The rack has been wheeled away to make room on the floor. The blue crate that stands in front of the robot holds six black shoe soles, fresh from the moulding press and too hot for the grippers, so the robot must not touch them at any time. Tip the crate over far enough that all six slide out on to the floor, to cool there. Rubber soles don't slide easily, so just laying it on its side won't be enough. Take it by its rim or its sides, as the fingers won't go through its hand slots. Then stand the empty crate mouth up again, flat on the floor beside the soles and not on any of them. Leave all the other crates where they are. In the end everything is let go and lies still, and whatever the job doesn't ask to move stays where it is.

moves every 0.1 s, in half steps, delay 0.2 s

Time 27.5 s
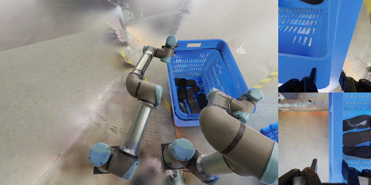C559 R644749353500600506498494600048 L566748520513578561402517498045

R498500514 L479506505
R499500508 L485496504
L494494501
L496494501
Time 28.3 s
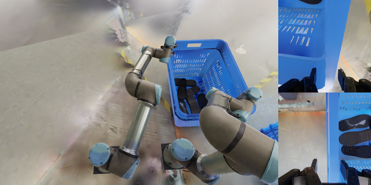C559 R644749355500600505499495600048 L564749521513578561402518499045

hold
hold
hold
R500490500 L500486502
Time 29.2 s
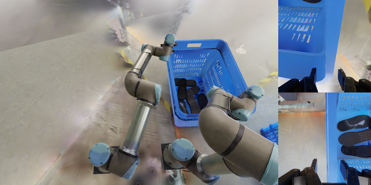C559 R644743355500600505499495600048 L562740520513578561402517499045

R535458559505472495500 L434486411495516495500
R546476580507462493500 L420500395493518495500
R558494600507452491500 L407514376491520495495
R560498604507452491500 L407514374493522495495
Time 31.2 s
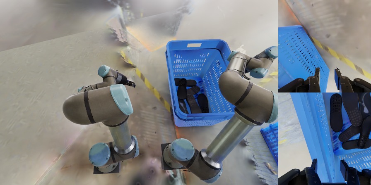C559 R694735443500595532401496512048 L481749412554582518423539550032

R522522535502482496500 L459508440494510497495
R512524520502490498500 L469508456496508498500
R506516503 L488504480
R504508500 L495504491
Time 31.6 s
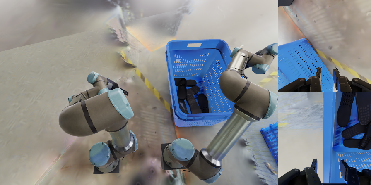C559 R699737452499594534400500498048 L472750400556582513427542554026

hold
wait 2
R503508494492500499500
R503512490484500500500
R501532490480500500490
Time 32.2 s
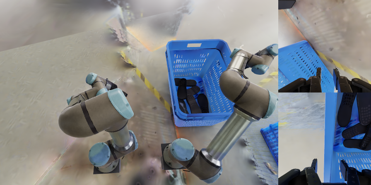C559 R700739452499594534400500497048 L471751398557581512428542555026

R499548492482500500490
R499562496488500499485
R500560500496500500494
R498538504506500501485
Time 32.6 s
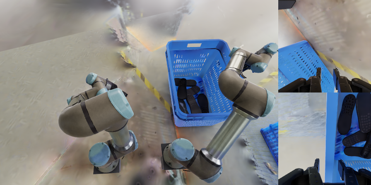C559 R700745450499597524400500497039 L471751398557581512428542555026

R498518504512500501489
R500500502514500500480
R502492502514500500489
R500492502512500499485
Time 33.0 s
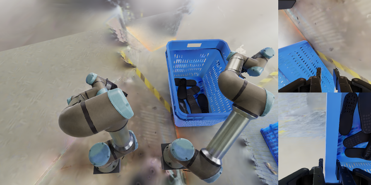C559 R700752450499596528400499497023 L471751398557581512428542555026

R502492502510502499492
R502492500506502499492
R502494500502500500492
R502494500
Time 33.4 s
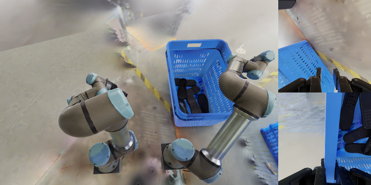C559 R700752451499594533400499497016 L471751398557581512428542555026

R502494500
R502494500
R502494500
R502494500
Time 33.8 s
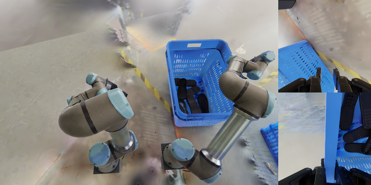C559 R700752451498594533400499497016 L471751398557581512428542555026

R502494500
R502494500
R502494502
R502494502
R502494502
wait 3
R498494502 L498502498
R494492501500500498490 L498504498
R492490501 L496506498502502498500
R490492501500500496490 L496508498
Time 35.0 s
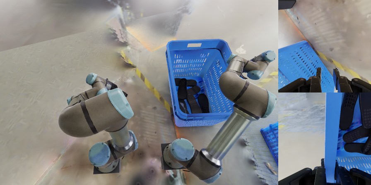C559 R700751451499594533400500497016 L471751398557581511428543555026

R490494501 L496508498
R490492501 L496508498502500500500
R486490500500500498490 L494512497504502499500
R482486502500500496490 L493516495504504499500
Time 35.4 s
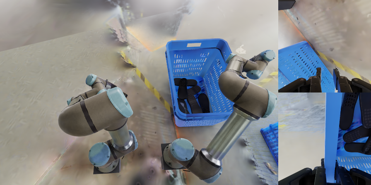C559 R698749451500594534400501497016 L471753397558581512429542556026

R476482501 L493518493504504497500
R476482501501500494490 L493520493504504499500
R472480501501500494490 L493522493506504497500
R470478500499500492490 L491526493506506497500
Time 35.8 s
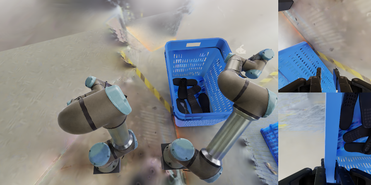C559 R695746450503594534400504498016 L470756396559580513431542559026

R466476502499500494490 L489528491509506495500
R464474502499500492490 L489532489508506497500
R458470501501500492490 L487536488509508495495
R454466500501500490490 L486538486509508495495
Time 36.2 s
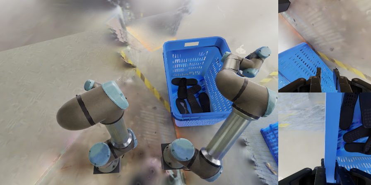C559 R691742450507594534400508498016 L468760395561578514434541563026

R445462501501500490490 L484544486511510493494
R441460501499500488490 L484548484513510496500
R431456502500500486490 L482556482515512494500
R425454501500500484490 L480560479515512492500
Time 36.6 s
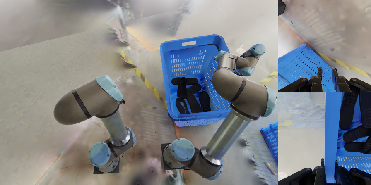C559 R682735450513593534401514498016 L466768392565575515439539569021

R419452500500500484490 L479564477515514492500
R417454500500498484490 L479564477515514492500
R413456499500498484490 L479566475517514492494
R413456501500500482490 L479566477517514490494
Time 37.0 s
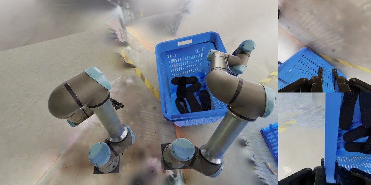C559 R669726450522591534403524498016 L463779388569570516447534578020

R411460501500500482490 L479566477517514492493
R411462501500500482490 L479566477515514492500
R409466499500500484514 L477566477515514492500
R409468499500500484500 L477566477515514492500
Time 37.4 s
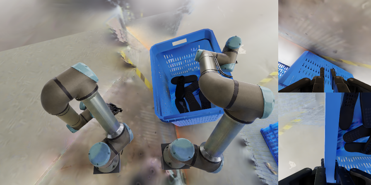C559 R652717450533588535407536498016 L459792383575564517457527586013

R407472499500500486500 L477564477517514492500
R406480496498500486496 L479564477517514492500
R400490496496500487494 L478564479517514492494
R400492496493500489494 L479564477515514492494
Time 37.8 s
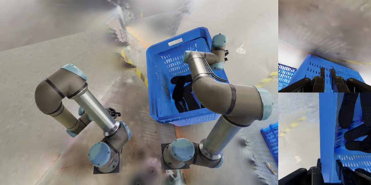C559 R638710450541584536411545499031 L456803379580558516466521591013

R500500500500500500500 L500500500500500500494
R500500500 L500500500500500500500
R502510498 L503492504
R500518496 L493518495504504499500
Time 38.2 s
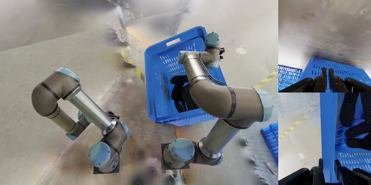C559 R633704450545581538412548501025 L454808377582556516470518594007

R504516499
R498516500
R498516500
R498512498
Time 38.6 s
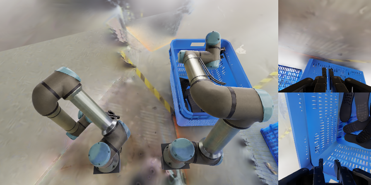C559 R633704450545581537412548500025 L453810377582555515472516594007

R498508498
R498506500
hold
hold
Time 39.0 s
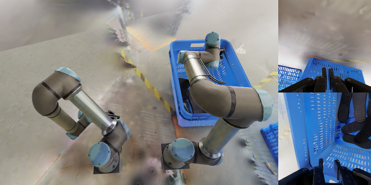C559 R633705450545582536412548500025 L453810377582555515472516594007

hold
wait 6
R510504499502500502500
R522510499500500504500
R532514500499500506500
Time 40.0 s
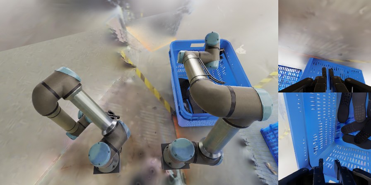C559 R633706450545582536412548500025 L453810377582555515472516594007

R532514500497500506500
R530514500499500506500
R530514500499500506500
R530514500
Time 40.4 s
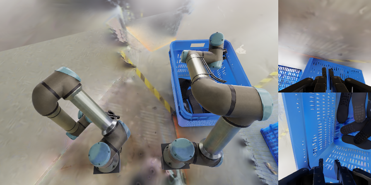C559 R638708450542584536411545499025 L453810377582555515472516594007

R530514500497500506500
R542520501497500508500
R552524500497500510500
R561528499497500510505
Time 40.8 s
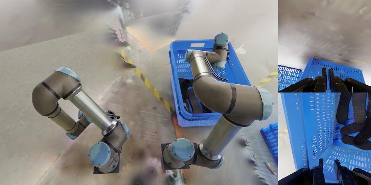C559 R643710450539585535409542499025 L453810377582555515472516594007

R559528499497500510505
R559530499497500512506
R559530499497500512500
R561528499497502512500
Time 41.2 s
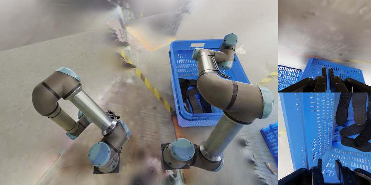C559 R653715450533588533407536498029 L453810377582555515472516594007

R560528501497502510500
R558528501497500510500
R559530499497500512500
R559528499497500512500
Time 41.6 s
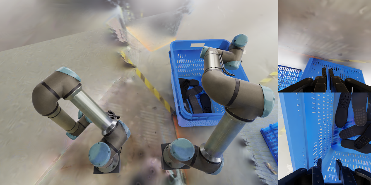C559 R664720451527591531404529498030 L453810377582555515472516594007

R561528499497500512500
R559528499497500510506
R559530499497500510506
R559530499497500510507
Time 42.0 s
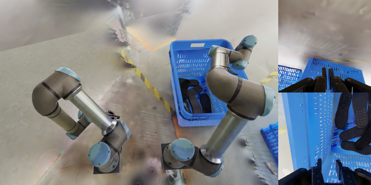C559 R674725451520593530402522497030 L453810377582555515472516594007

R561530499497500512500
R559530499497500512500
R559530499497500512500
R559528499497500510500
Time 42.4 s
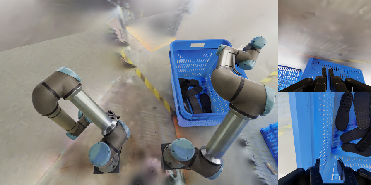C559 R686731451513595528401514496037 L453810377582555515472516594007

R561528499497502512500
R559530499495502511500
R559530499495500511500
R559530497497500510505
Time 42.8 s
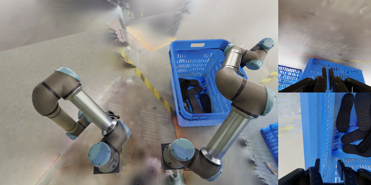C559 R696736452506597525400507497037 L453810377582555515472516594007

R559530497497500510505
R543544497497500508500
R524556499497500506496
R512564498500500502490
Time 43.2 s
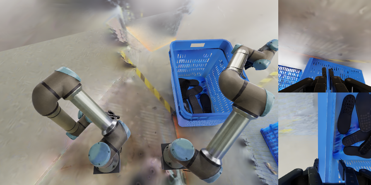C559 R706741452500597523400501496042 L453810377582555515472516594007

R512560499502500502490
R508538499508500501484
R504518500512500501489
R502502500514500500481
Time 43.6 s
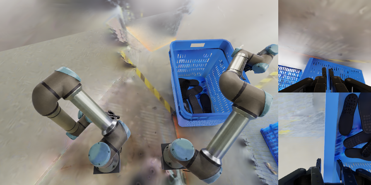C559 R708750452499597524400500496032 L453810377582555515472516594007

R504494502514500500490
R502496500512502499486
R502494500510502501492
R502494500506500501492
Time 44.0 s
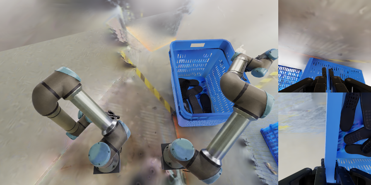C559 R708752453498595532400499496016 L453810377582555515472516594007

R502496498502500500492
R502496500
R504496499
R502496500
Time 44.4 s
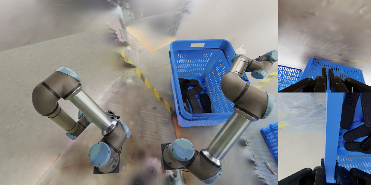C559 R708752453498594534400499496016 L453810377582555515472516594007

R502496500
R502496500
R502496500
R502496500
R502496500
R502496500
R502496500
R502496500
R500494500
R498492500 L500502500
R496490500
R494488499500500498490 L500502498
R494486501 L500502498
R494484503 L500504498
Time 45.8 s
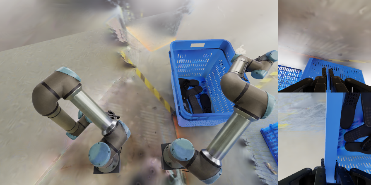C559 R708752452498594534400499497016 L453810377582555515472516595007

R494484503502500496490
R492482503 L500502500502500498500
R490480503 L498502500
R488478502500500496490 L500504498
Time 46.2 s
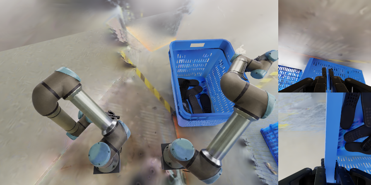C559 R706751452499594534400500497016 L453811377582555515472516595007

R484476502 L500506498
R484474502501500494490 L500506498502502500500
R484474502 L500504498
R482474502503500494490 L500504498
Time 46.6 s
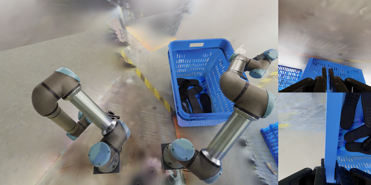C559 R704748452501594534400503497016 L453811376583554516472516595007

R480472502 L500506496
R478470501503500494490 L500508496502502498500
R476470501501500494490 L500508496
R474468501501500492490 L500508498
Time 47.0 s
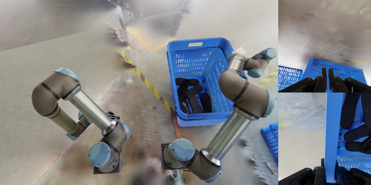C559 R701746452504594534400505497016 L453812376583554515473515595007

R472466501501500492490 L500508496502502498500
R470464500501500492490 L499508496
R466462502501500490490 L500510496
R462460501501500490490 L500510496502502498500
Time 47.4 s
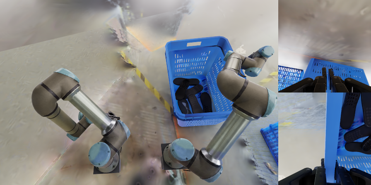C559 R696741452507594534400509497016 L454813375583553515474514596007

R458458501503500490490 L500512496
R454458500503500490490 L501512494504504499500
R450456500503500488490 L501514494504502499500
R446454499501500488490 L501514494504504499500
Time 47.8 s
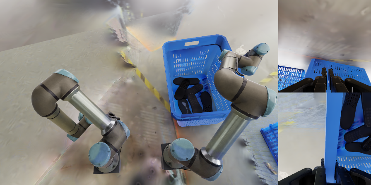C559 R689736452513593534401515497016 L454815375584552515475513596007

R442454499502500486490 L499514494504502497500
R440454499502500486490 L501514494504504497500
R438454498502500486490 L501516492504502497500
R438456498501500488490 L501516494504504499500
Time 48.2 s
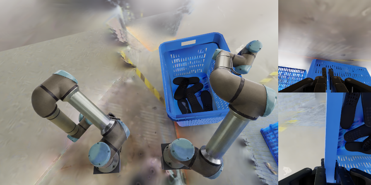C559 R679729451520592535403522497016 L454818374585551514477511597007

R436458498501500488490 L501516494
R436460498502500486490 L501516494504504499500
R434460498502500486490 L503516492
R434462498502500486490 L501516494504504497500
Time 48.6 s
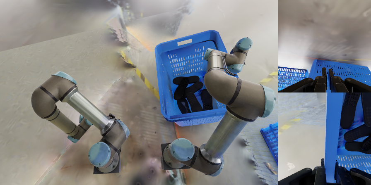C559 R667722451527590535405530497016 L454821373586550514479509597007

R434464498502500486490 L501514494504504497500
R434466496502500486490 L499514494506504497500
R434468496501500488514 L501514492
R434470496501500488500 L501516492504502499500
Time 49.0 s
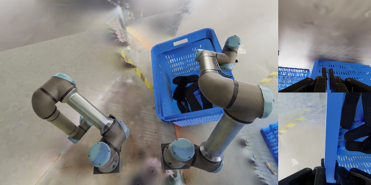C559 R655716451535587536408538497016 L454823371587548513482507598007

R432472496499500490505 L501516494504504499495
R430476495499500490500 L501516494504504499495
R428478497499500492494 L501514494504504499495
R426486497497500492500 L501514492
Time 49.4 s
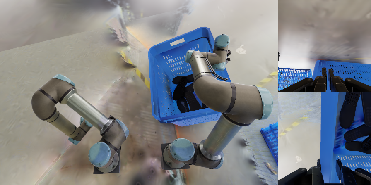C559 R643711450541584536411545497027 L454826370587547513483504599004

R426490495497502492506 L499516494504502497500
R424490495497502492500 L501516494504502497500
R424492495497502492500 L501516494504504497498
R426492493497500492500 L503514494
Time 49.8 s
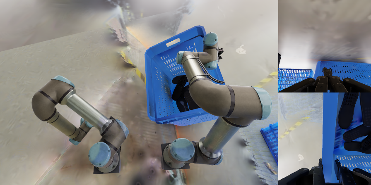C559 R628706450547581535414551498028 L454829369588545512485502599002

R454498494499500494500 L500508496
R480502496 L500504498
hold
hold
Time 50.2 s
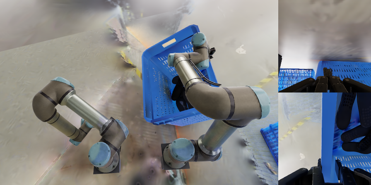C559 R619705449550579534416554497028 L454831368589544511487501599002

R474498499498500498500 L500506496504502499498
R448494498497502494500 L501512494
R426492495497502492500 L503516492504504499498
R426494495497502490500 L501514494502504498498
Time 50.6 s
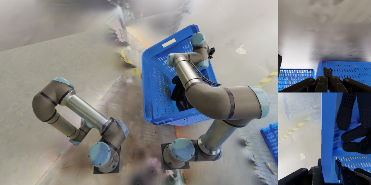C559 R617705449552579533417555497028 L454831368589544511487500599002

R426496495499502490500 L501516494504504497498
R426494497497502490500 L501516492504504497498
R428496495497502490505 L503512494
R428496495497500490505 L500504498
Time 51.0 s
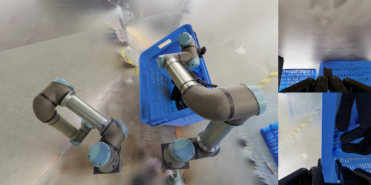C559 R602704449558575531421561498028 L454835367590542510490498599002

R428496497499502490506
R428496497499502490500
R428498497499502490500
R428500497499502490500
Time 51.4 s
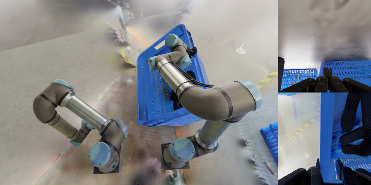C559 R588703448563572530425566498033 L454835366590542510490497599002

R428502497499502490500
R428504499499502490500
R430506497497502490500
R430508499499502490500
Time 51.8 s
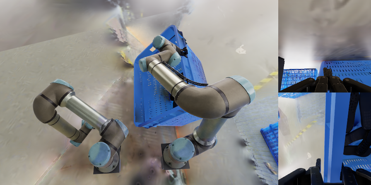C559 R577703447567568528429570498034 L454835366590542510490497599002

R430510497499502490500
R430510499499502490500
R430512497499502490505
R430512497499502490505
